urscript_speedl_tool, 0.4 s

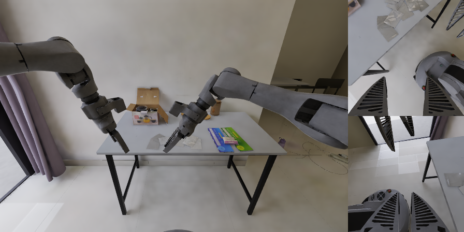R -31 414 505, -58 81 -6, 6 12 99, 30. L -241 401 509, 19 97 18, 70 0 -72, 98. Base. Camera 600, 0 45 89, 100 0 0

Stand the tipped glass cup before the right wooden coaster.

speedl(in_tool([0.000, 0.000, 0.001, 0.00, 0.00, 0.00]), a=5) # right
rq_move(188) # right
speedl(in_tool([0.000, -0.001, 0.000, 0.00, 0.00, 0.00]), a=5) # left
rq_move(44) # left
set_base([0.018, 0.001, 0.000])
